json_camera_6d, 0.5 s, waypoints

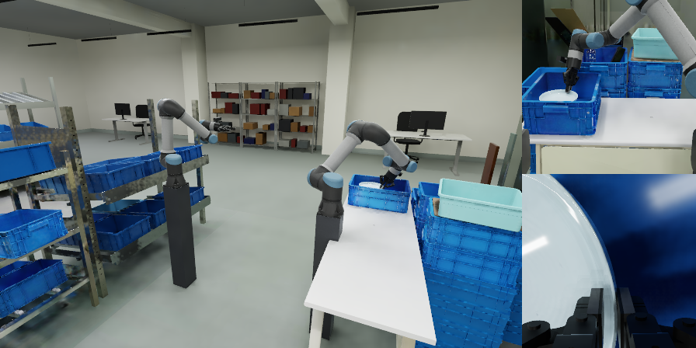R 943 103 2177, -31 76 57, 62 61 -49, 8. L -235 -361 2284, 92 22 -32, -37 27 -89, 85. Camera 863, 0 -96 -29
{"right": {"position": [0.943, 0.103, 2.177], "rotation": [0.720, -0.206, 0.663, 0.623, 0.613, -0.486], "gripper": 0.008}, "left": {"position": [-0.235, -0.361, 2.284], "rotation": [0.105, -0.937, -0.332, -0.367, 0.274, -0.889], "gripper": 0.085}}

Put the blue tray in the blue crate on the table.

{"right": {"position": [0.941, 0.190, 2.204], "rotation": [0.716, -0.204, 0.667, 0.625, 0.614, -0.483], "gripper": 0.000}, "left": {"position": [-0.235, -0.361, 2.284], "rotation": [0.105, -0.937, -0.332, -0.368, 0.273, -0.889], "gripper": 0.085}}
